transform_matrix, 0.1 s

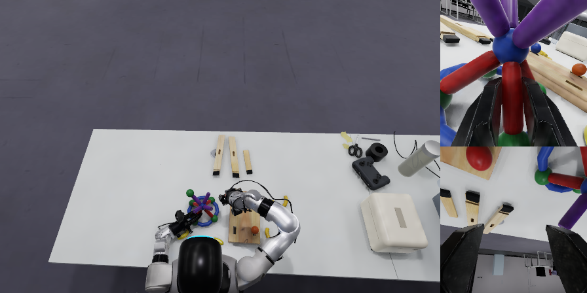R 321 -81 152, 49 21 -84, -39 92 0, 55. L 277 41 52, 55 -83 1, -79 -52 33, 17. Camera -103 -45 1184, 54 -1 -84, -1 -100 0
right matrix: -0.779 -0.386 0.494 0.321 -0.325 0.922 0.208 -0.081 -0.536 0.001 -0.845 0.152; gripper: 0.055
left matrix: 0.270 -0.788 0.554 0.277 0.186 -0.522 -0.832 0.041 0.945 0.328 0.006 0.052; gripper: 0.017

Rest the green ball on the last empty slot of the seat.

right matrix: -0.763 -0.416 0.494 0.314 -0.337 0.909 0.244 -0.043 -0.551 0.020 -0.834 0.172; gripper: 0.056
left matrix: 0.271 -0.787 0.554 0.277 0.185 -0.522 -0.833 0.041 0.945 0.328 0.004 0.052; gripper: 0.000
